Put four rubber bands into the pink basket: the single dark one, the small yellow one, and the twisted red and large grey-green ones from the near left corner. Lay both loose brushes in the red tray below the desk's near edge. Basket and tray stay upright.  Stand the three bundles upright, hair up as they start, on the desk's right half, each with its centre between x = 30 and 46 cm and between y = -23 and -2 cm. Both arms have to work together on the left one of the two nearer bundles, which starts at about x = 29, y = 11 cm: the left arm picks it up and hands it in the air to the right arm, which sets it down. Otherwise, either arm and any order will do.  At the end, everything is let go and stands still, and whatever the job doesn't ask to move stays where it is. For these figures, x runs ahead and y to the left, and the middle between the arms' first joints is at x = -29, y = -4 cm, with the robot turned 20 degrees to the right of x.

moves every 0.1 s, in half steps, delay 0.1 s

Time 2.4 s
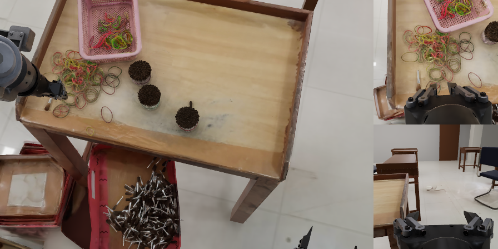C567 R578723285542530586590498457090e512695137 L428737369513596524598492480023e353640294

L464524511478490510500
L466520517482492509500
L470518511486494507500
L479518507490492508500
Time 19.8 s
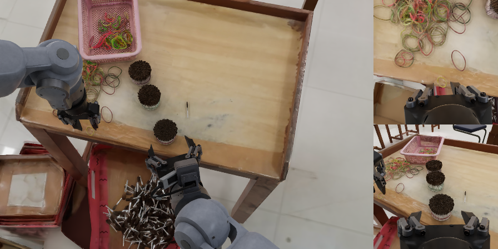C567 R492740344478559578596500527081e578688225 L443750352501600500600499501035e372628320

R499516520e498490524 L500508500
R497514520e496488525 L501504502
R495514521 L503504501
R495514517 L502504499
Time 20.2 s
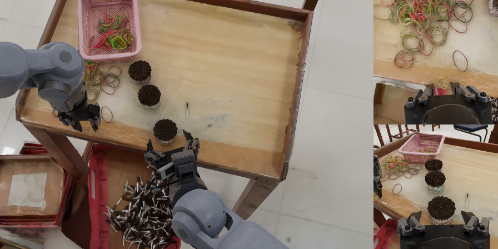C567 R491743348478559578596499527081e576687230 L443751352500600500600500500035e373628321

R499508509
R498506507500500500494
R497506510500500500494 L503504501
R496508512500498500489e497492516 L503504501
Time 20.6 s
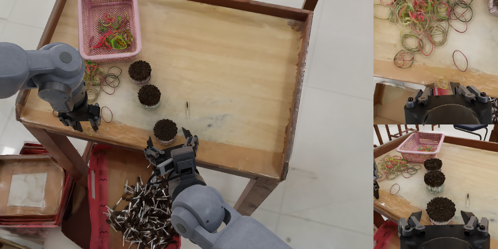C567 R491745350479559578596499527078e575687232 L443752352500600500600500500035e373628321

R496510512500498500492e497492516 Le497512497
R499508509500500500495 Le497512497
R497504503500500500487 L497504499500498500494
R498502501500500500487 L497504499500498500494
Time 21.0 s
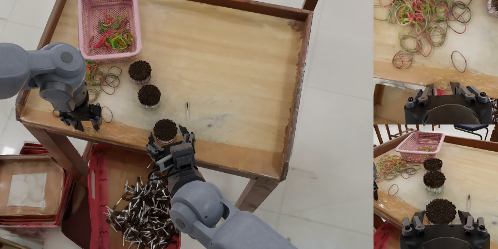C567 R491746353478559578596499527067e574686234 L444752352500600501600500500034e373630321

R497502499500500500487 L495504498498500501487
R497502499500500500487 L493504498498500501487
R499502498500500500487 L493504498499500503487
R499502498500500500487 L495502498501500502488
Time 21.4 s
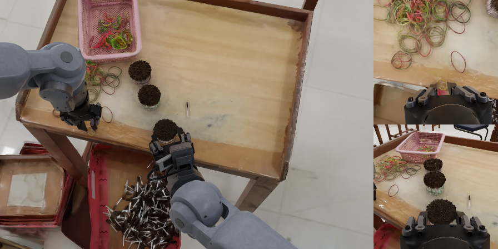C567 R491746353478559578596499527050e574686234 L444752352501600500600499500020e373630321

R499502498500500500487 L495502498501500502490
R499502498500500500494 L495502498498500501494
R499502498500500500494 L495502498498498501494
R499502498500498500494 L495502498498498501494
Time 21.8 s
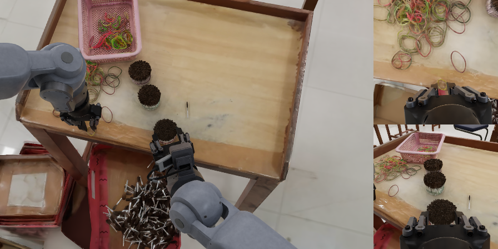C567 R490746353478559578596499527047e574686234 L444752352501600501600499500019e373630321

R499502498500498500504 L495502498500500500504
L495502498
L495502498
L497502497
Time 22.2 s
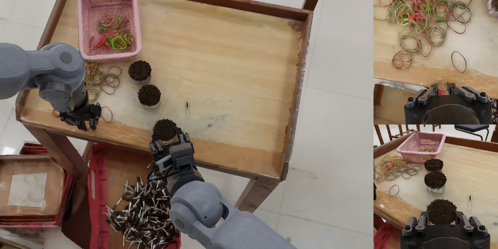C567 R490746353478558578596499528047e574686234 L444752352501600501600499500019e373630321

L497502497
L497502497
L497502497
L497502497
L497502499
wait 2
R515474507500506500500 L502474516501500502500
R529448517500510500500 L506446534504500501500
R546448533501510502500 L516432558508498499500
R553462542503508501500 L520438561508498497500
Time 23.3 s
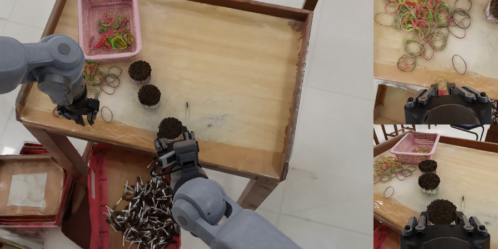C567 R495743354481560578597499524047e575685234 L443746356499600501600501500019e373629321

R565480545502508499500 L520442563508500497500
R543486531503506501500 L516460543506500498500
R541486532503506501500 L517468547506500500500
R549490536503506501500e512478510 L516470558506500500500
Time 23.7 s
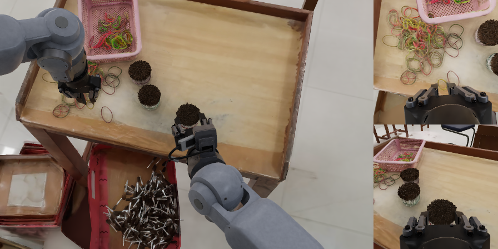C567 R505740360485560579598499520047e578682235 L445738365500600505600500501019e374627321

R567488546502508499500e513474512 L523464575508500499500
R545490531 L514474552506500498500
R541492530503506501500 L517482553506500498500
R547490536503506501500 L519486565506500498500
